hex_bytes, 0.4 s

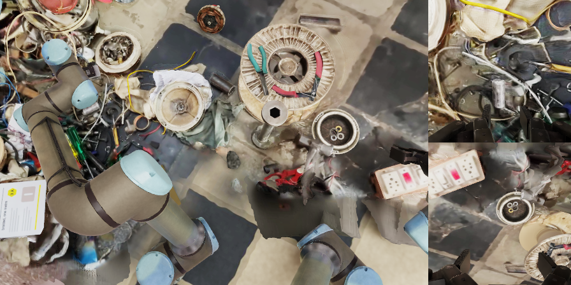R 475 868 186, 2 88 47, -100 -1 7, 87. L -509 1141 440, -14 99 -6, 36 -1 -93, 40. Camera 1280, -3 97 23, 100 4 0

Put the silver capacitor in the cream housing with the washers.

8008008008008008000007417BC92E7FA8017AA8A9
